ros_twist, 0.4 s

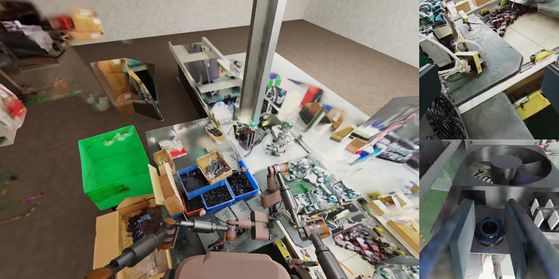R 488 -296 154, -37 -17 -91, 51 -86 -4, 21. L 394 -305 154, 8 -93 -37, -96 2 -26, 78. Camera -60 61 1315, 70 3 -71, 5 -100 0

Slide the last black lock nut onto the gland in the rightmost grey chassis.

right_twist: {linear: {x: 0.003, y: 0.002, z: -0.001}, angular: {x: 0.01, y: -0.01, z: 0.00}}
right_gripper: {position: 0.036}
left_twist: {linear: {x: 0.000, y: 0.000, z: 0.000}, angular: {x: 0.00, y: 0.00, z: 0.00}}
left_gripper: {position: 0.078}
